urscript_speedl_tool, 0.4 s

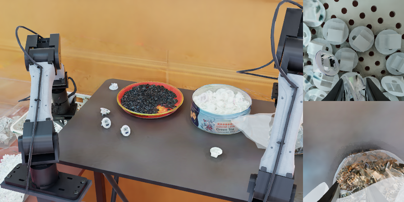R 395 580 893, 6 99 16, 95 0 -33, 30. L -334 810 1177, 1 98 22, 100 0 -3, 25. Camera 648, 0 51 86, 100 0 0

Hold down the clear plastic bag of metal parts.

speedl(in_tool([0.001, 0.000, -0.007, 0.00, 0.00, 0.00]), a=5) # right
rq_move(176) # right
speedl(in_tool([0.010, 0.002, -0.033, -0.01, 0.02, 0.00]), a=5) # left
rq_move(159) # left
